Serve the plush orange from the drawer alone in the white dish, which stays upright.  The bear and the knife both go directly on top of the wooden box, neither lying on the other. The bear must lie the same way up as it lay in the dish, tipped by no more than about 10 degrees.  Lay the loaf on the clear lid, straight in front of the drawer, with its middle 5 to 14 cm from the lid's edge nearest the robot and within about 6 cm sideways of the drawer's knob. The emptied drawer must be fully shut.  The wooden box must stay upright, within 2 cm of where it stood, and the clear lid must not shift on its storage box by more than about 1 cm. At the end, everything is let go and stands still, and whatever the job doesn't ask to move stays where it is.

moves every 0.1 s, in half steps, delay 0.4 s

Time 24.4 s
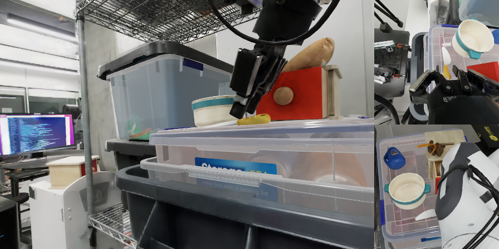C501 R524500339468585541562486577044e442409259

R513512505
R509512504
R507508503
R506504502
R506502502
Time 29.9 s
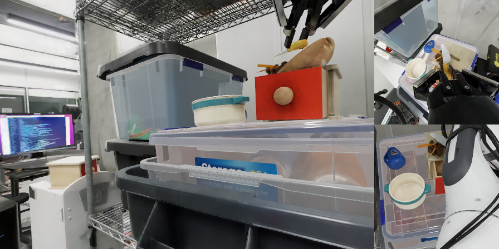C501 R561464362497575566599513489020e454419267

R535496514497516512490
R529498507496514511490
R525498503494512509490
R520496499494512509490
R519494497493510506490
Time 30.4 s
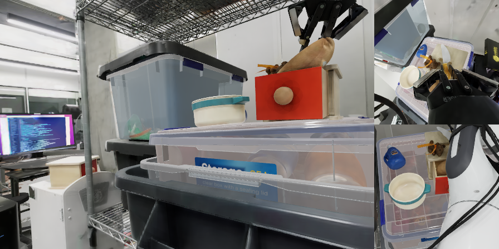C501 R570468366498575566595521478020e462427272

R514490497494510504490
R512488498495508502490
R510490497496508500490
R510494497496506500490
R510500497496506500490
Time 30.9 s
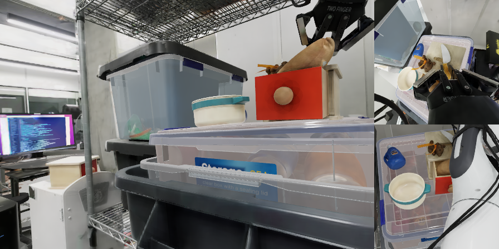C501 R573473365496577563593526473020e466432273

R510498497496506500490
R510498497496506499490
R510498497496506499521
R508498497496506499521
R508498497496506499521
